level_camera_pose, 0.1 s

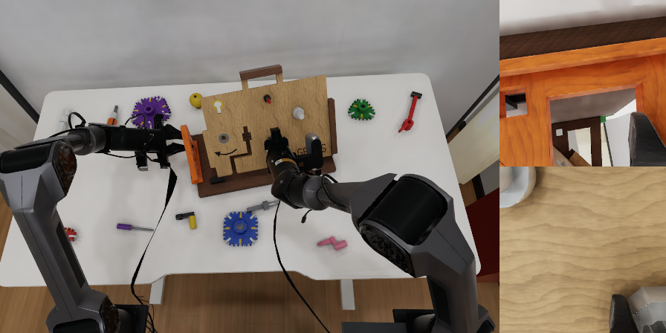R 16 756 395, -14 64 75, 12 77 -63, 34. L -218 797 438, 76 61 24, -19 -15 97, 23. Camera 873, -5 91 41, 100 6 0
R504689349486564575512577437034 L446699360576561524481485597023

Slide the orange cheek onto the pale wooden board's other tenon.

R504689349486564575511577437000 L449698360579557523482485597000
